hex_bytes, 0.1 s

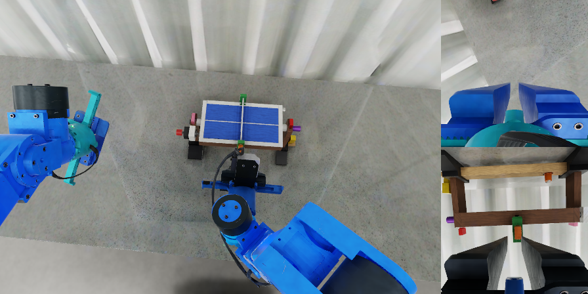R 50 612 225, 6 28 96, -100 -5 8, 18. L -239 516 242, 3 84 54, -38 51 -77, 11. Camera 750, 0 92 38, 100 0 0

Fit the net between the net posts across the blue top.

7D07717BB7FA83781BC8F800800800800800800E09
